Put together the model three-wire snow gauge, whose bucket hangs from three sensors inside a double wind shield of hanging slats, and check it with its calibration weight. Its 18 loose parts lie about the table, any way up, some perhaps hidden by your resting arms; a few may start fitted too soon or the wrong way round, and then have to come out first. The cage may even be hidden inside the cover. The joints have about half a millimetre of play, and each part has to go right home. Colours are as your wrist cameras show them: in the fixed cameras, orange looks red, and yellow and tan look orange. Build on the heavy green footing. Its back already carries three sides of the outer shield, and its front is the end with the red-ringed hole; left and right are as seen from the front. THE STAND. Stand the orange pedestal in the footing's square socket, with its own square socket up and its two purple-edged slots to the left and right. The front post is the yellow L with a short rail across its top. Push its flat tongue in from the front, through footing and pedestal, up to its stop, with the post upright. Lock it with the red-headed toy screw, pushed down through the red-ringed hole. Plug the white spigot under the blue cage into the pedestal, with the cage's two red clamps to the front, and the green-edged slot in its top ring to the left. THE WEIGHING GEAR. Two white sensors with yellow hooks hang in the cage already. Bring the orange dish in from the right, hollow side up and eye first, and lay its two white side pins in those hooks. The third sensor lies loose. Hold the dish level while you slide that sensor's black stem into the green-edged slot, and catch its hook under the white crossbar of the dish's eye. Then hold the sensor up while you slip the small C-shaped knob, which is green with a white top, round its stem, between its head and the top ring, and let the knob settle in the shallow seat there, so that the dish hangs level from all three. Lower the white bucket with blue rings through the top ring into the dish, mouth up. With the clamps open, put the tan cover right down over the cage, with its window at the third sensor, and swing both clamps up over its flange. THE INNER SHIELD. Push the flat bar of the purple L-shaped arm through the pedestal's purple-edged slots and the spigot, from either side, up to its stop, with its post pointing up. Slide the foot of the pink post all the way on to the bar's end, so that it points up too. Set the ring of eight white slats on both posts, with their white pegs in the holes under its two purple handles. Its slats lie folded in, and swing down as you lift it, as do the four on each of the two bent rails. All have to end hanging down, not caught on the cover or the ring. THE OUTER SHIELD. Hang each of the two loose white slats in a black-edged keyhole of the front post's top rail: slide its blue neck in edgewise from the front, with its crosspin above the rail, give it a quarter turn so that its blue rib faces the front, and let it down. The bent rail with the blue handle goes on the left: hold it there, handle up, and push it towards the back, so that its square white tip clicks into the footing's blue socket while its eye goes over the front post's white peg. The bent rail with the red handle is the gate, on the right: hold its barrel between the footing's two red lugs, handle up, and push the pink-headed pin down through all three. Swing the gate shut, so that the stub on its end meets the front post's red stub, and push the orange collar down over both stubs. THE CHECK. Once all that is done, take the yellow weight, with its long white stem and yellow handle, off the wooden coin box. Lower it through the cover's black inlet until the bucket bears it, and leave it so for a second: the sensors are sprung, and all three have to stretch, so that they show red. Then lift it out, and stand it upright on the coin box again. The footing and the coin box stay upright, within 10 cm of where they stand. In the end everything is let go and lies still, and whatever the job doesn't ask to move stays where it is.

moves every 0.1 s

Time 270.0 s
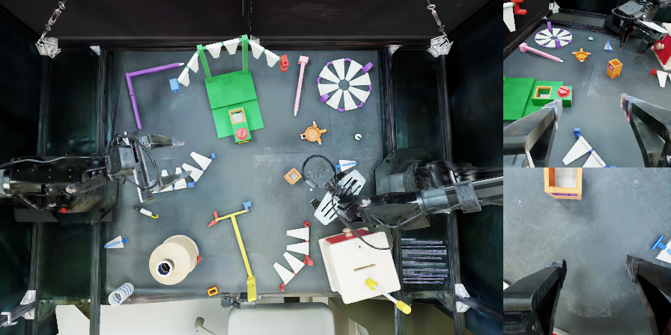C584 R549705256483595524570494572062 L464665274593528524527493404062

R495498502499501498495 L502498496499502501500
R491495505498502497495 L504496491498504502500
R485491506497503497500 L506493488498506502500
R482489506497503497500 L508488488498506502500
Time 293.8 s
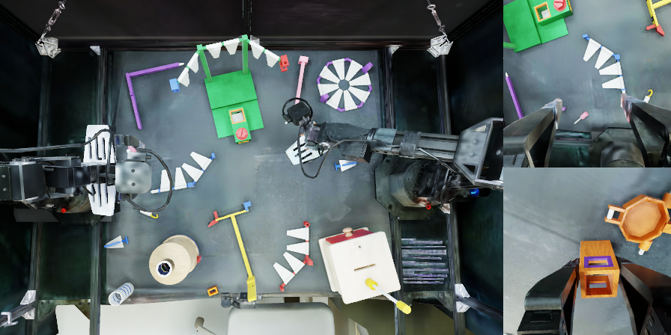C584 R540713284502600501587497550032 L446650269536591520498522402062

L509504507511504508500
R499494500 L507502505509503506500
R499488500 L506501504508503505500
R498483500 L507501504508503504500
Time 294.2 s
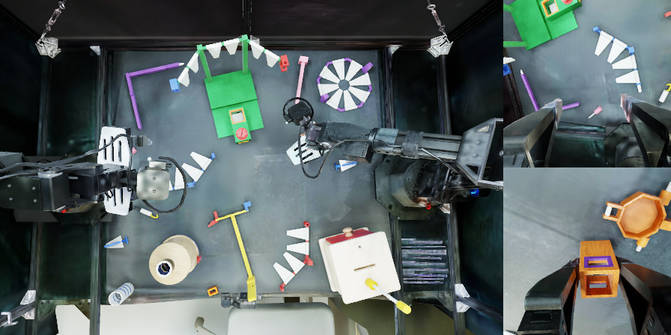C584 R541711284503600501586497550032 L449652271528592528492532406062

R497481500 L506501504508504504500
R497482501 L506500504507503504500
R495484497498501501490 L507499504508503504495
R494485493495502501490 L508499503509503505495
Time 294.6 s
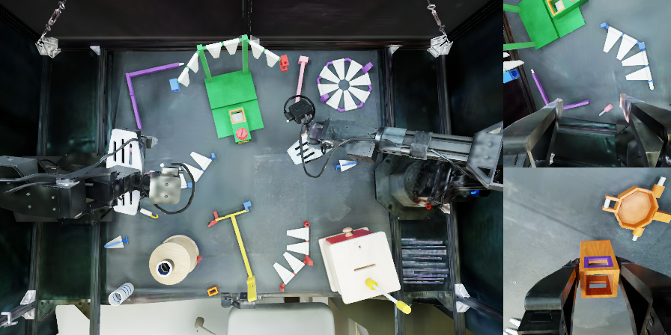C584 R541706283503600500587497550032 L450653272525591534487538408061

R493485490493503501490 L508499503509504505500
R493485490492503501490 L508499503509504505500
R494489493494502501490 L506498503507503503500
R493492493494502501490 L507498502507503503500
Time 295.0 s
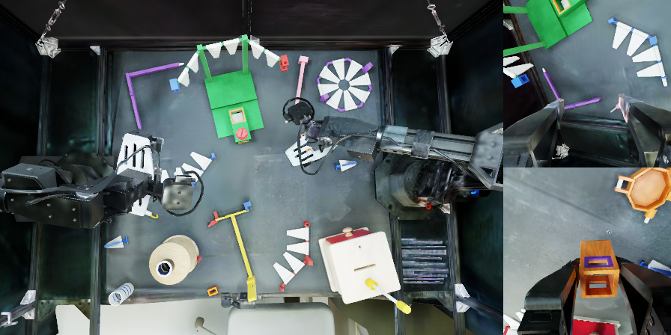C584 R539702278503599490588502547032 L453654273519588542480546413058

R491493491492503502490 L508497502509503503500
R490494489490504501490 L509498502510503504500
R491497489490505500490 L509498501510504504500
R491497490490505500490 L510497501510504503500
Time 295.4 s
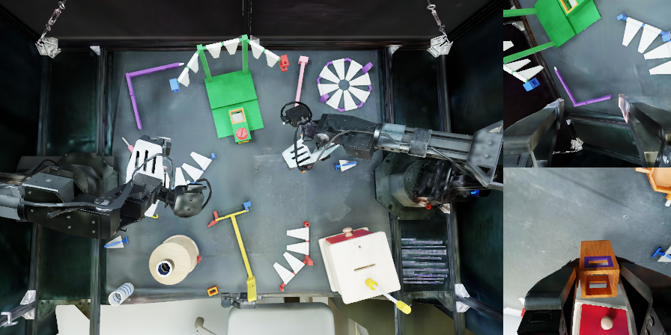C584 R536700273502598479590507543032 L456654274516585551474553420058

R490496490490504501490 L510496501510504503500
R490495490490504501490 L510496500510503503500
R489495490489504501490 L510496500510503503500
R493497495492503501490 L507495500507503502500
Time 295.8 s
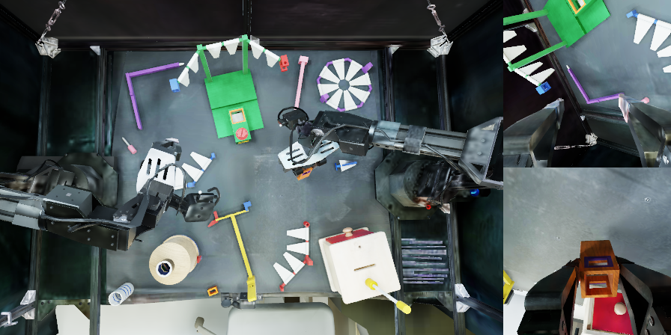C584 R534699268501595468592512538032 L459655274513580559467560427058

R492496496493503501490 L508495500507503501500
R490494494492503501490 L509494500508503501500
R489493492490503502490 L510494499510503502500
R488493491490504502490 L510494498510504502500
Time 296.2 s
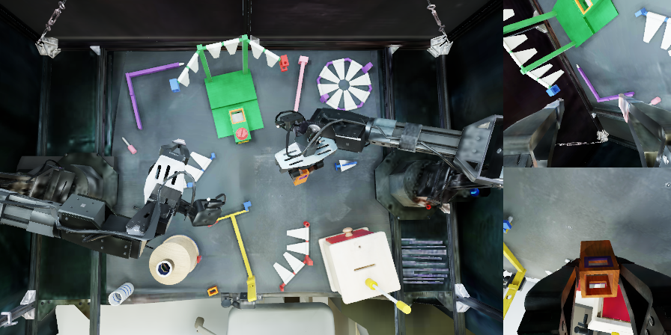C584 R531697264498591458593517534032 L463655274513574566462565434058

R491495495492503501490 L507494498508503501500
R490494495492503502490 L508494497508503501495
R489492495491503502490 L509494497508503501495
R487491494491503503490 L510493496509504501500
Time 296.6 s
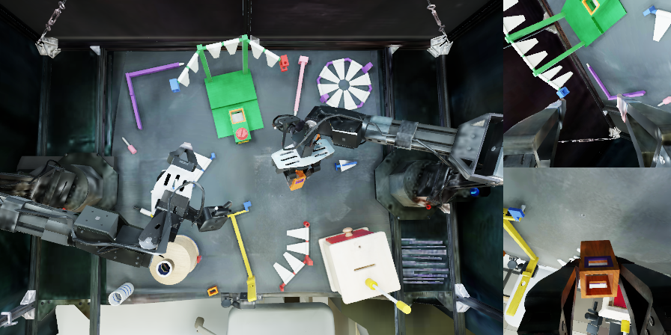C584 R528694261496586450593521529032 L466655273513569572457569441054

R487491494491503503490 L510493496510504501500
R489492495492503502490 L509493496508503500500
R489491497492502502490 L509493496508503500500
R488490497491502503490 L509492495509503500500
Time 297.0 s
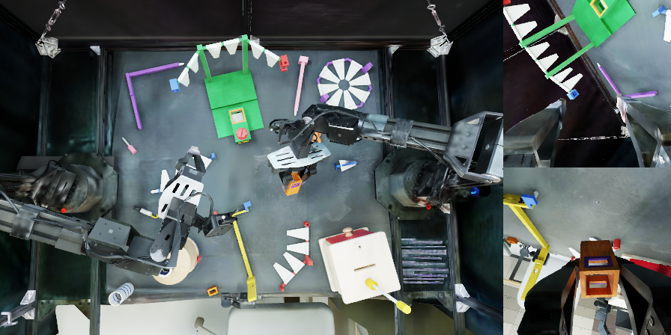C584 R525691258493581442594526525032 L469655272514562577453573450054

R487489496490503504490 L510492493509504500500
R487489496490503504490 L510492493510504500500
R488490497492503503490 L509492494508503500500
R488489498492503503490 L509492493508503500500
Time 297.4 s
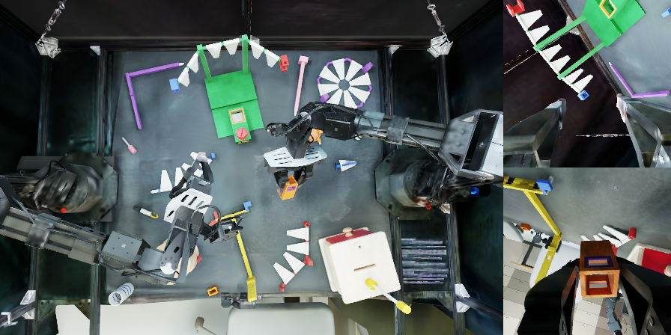C584 R521688255489574434593530519032 L473654270515555582449575459054

R487488498491503504490 L509491493509503500500
R487487498491503504490 L510491491509504499500
R486487499491503504490 L510491491509504499500
R487488499492502504490 L509491492509504499500
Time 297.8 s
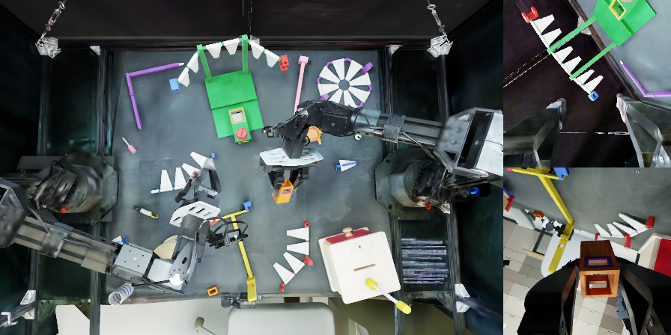C584 R517684253485567427593535513032 L476654267518547587445578469054

R488487500492502504490 L509491491509504499500
R488486501491502505490 L509490489509504498500
R487485501491503505490 L509490488509504498500
R486485501491503505490 L509491488509504499500
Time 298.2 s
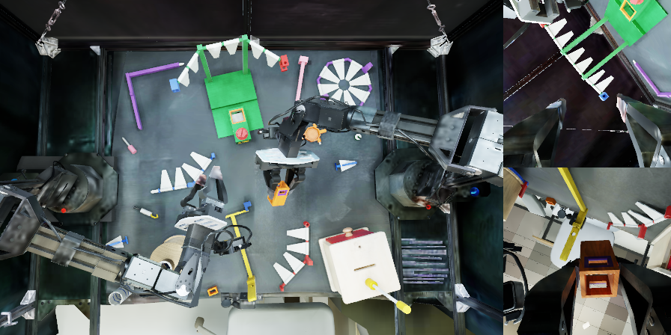C584 R514680251482559421592539508032 L480654264521538590442579480054

R487486501491503505490 L508491489508504498500
R488486502492502505490 L508491488508504498500
R487485503492502506490 L508490487508504498500
R487483504491503506490 L508490486509504498500
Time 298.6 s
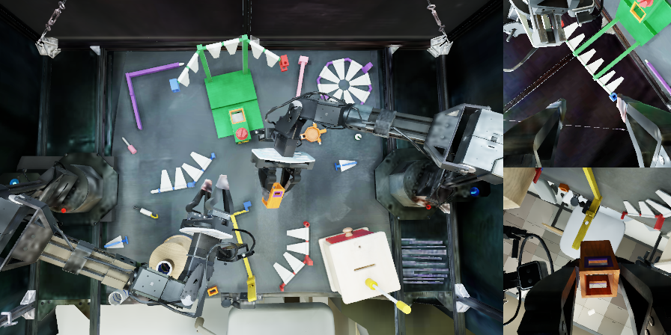C584 R510675250478550416590544502032 L483654260525530592440580490054

R487483504491503506490 L508490485509504497500
R487484504492503505490 L508490486508504497500
R488484505492503506490 L507490486508504497495
R488483505492502506490 L506490485508505497495
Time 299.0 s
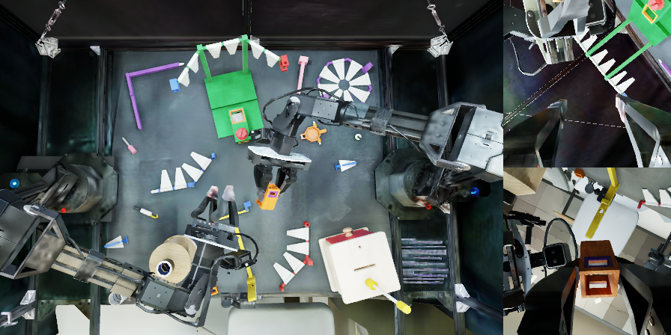C584 R507671249474542413588547497032 L486654256528522593440580499052

R488483506492503506490 L506490483509505497500
R488482506492503507490 L506490482509505497500
R488483507492503507490 L506490483508505497500
R491488507494502505490 L503490489505503497500
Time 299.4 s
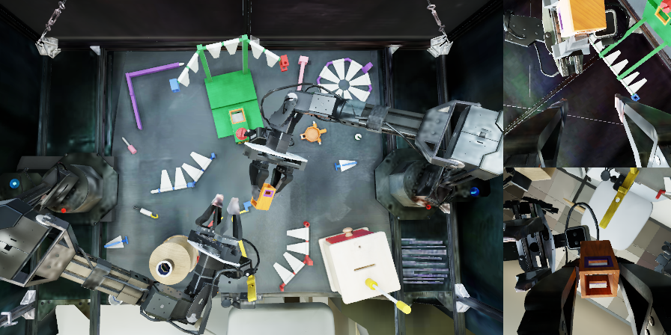C584 R504666249470532410585551490032 L489654251534512593440579512049

R492488507494502505490 L503490489505503496500
R492486507494502506490 L503490486506503496500
R491484508494503506490 L504490484506504496500
R491485509494503506490 L503490484506504496500
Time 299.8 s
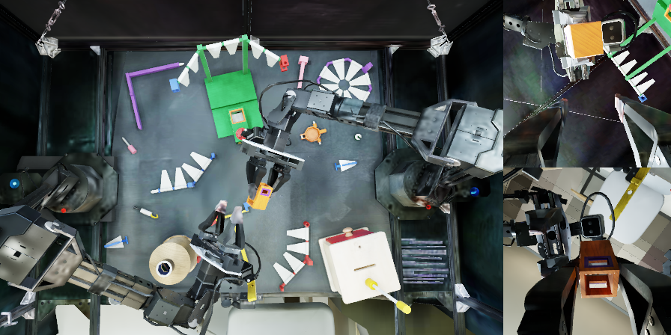C584 R502663250468525409583554486032 L491654247537507593440578518049

R492486509495503506490 L502490486505504496500
R492487508495502506490 L502490487505503496500
R493488508495502505490 L501490488504503496500
R494491507496502504490 L500489491503502496500
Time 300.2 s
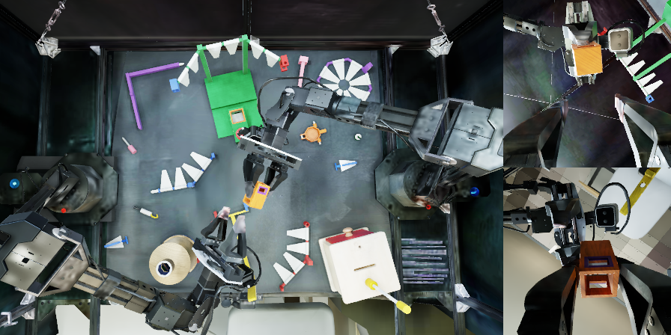C584 R500659250466518408581556481032 L492654243541501591442577526049

R495491508497502504490 L499489495502501496500
R495490508497502505490 L498489497500501497500
R495490508497502505490 L498490498500501497500
R495490509496502505490 L498490498500501497500
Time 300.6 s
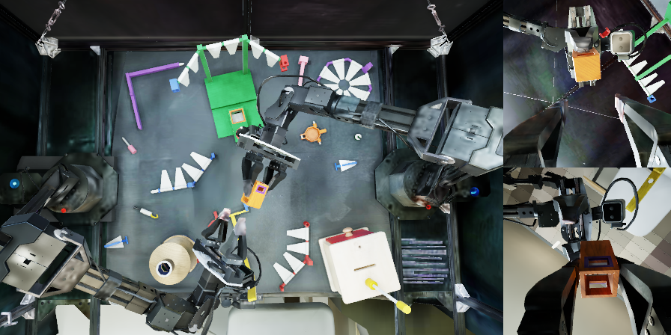C584 R499657251465515408579557479032 L493654243541500591442577527049

R495491509497502504490 L498489498500500497500
R495491508497502504490 L497491499
R496491508497502504490 L498492500
R496491508497502504490 L499494500
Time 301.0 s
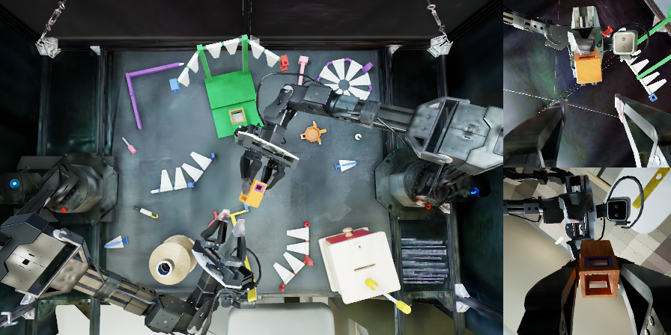C584 R498655251464511408578558476032 L492653242541498591443577527049

R496491508498502504490 L499495500
R496492508498502504490 L499497500
R496492508497502504490 L500498500
R496492509497502505490
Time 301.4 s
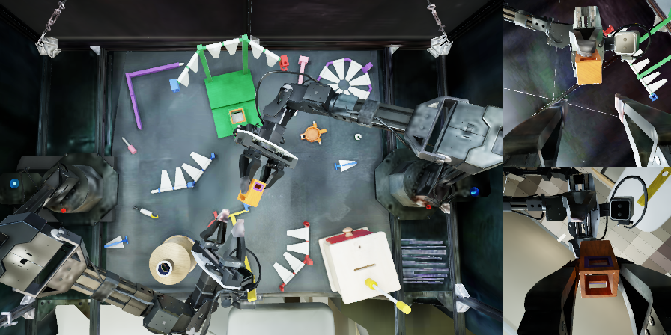C584 R497654252463508408577559474032 L492652242541498591444578527049

R496491508497502505490
R496491508498502504490
R496491508498502504490
R497492508498502504490
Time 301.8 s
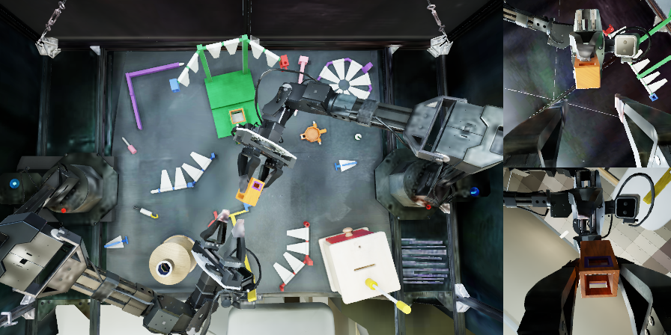C584 R496652252462505408575560472032 L492652242541498591444578527049

R498495507498502503490
R498495507499502503490
R498496506
R498496506
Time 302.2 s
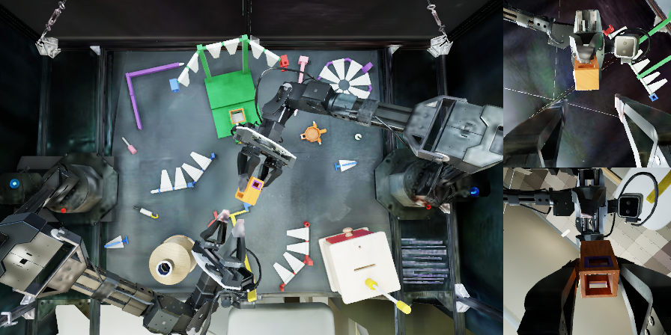C584 R496652253461504408574560471032 L492652242541498591444578527049

R499497505
R500498504
R500498502
hold
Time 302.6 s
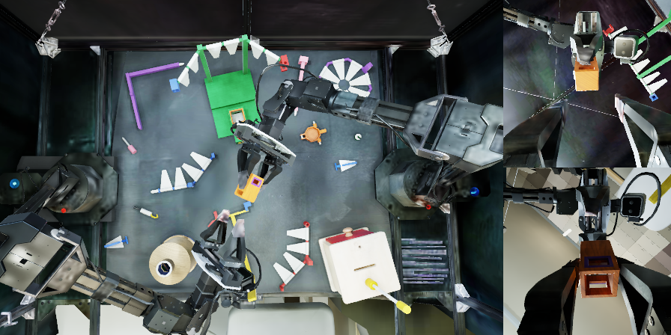C584 R496651254460503408573561470032 L492652242541498591444578527049

hold
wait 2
L505499509
L509499516
L510498519499499501500
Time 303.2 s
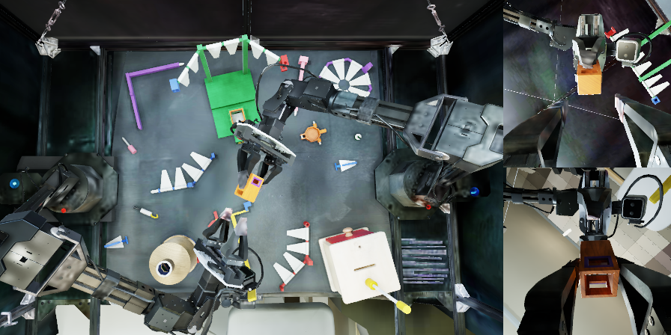C584 R496651254460503408573561470032 L494651244542499591444579527049

L508499518
L506500515
L505500513
L505500512
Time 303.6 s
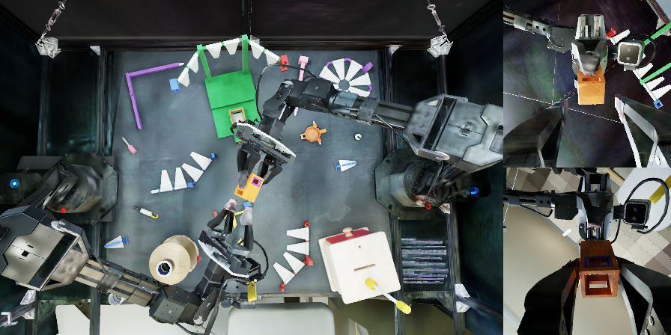C584 R496651254460503408573561470032 L496651248541500591444579526049

L503501510
L502501510
L502501510
L502502511
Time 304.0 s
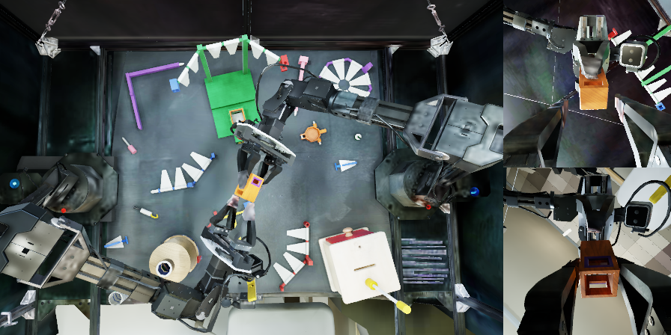C584 R496651254460503408573561470032 L497650250542500591444579526049

L502503511
L501502509
L500502506
L499502504
